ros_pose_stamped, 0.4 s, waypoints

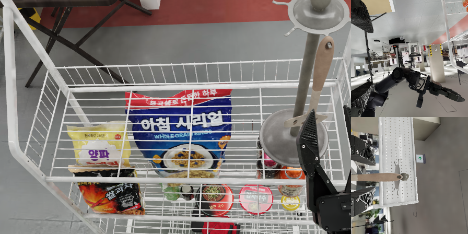R 474 -326 338, 89 11 44, 12 -99 0, 45. L 164 -15 110, 9 -100 -2, -11 -3 99, 94. Camera 146 -199 885, 51 15 -85, 6 -99 -14
right_pose: {position: {x: 0.4744, y: -0.3260, z: 0.3375}, orientation: {x: -0.530, y: -0.031, z: -0.845, w: 0.053}}
right_gripper: {position: 0.0445}
left_pose: {position: {x: 0.1640, y: -0.0150, z: 0.1101}, orientation: {x: 0.715, y: -0.009, z: 0.072, w: 0.696}}
left_gripper: {position: 0.0936}

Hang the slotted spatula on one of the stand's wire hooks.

right_pose: {position: {x: 0.4594, y: -0.3291, z: 0.3366}, orientation: {x: -0.531, y: -0.029, z: -0.845, w: 0.053}}
right_gripper: {position: 0.0453}
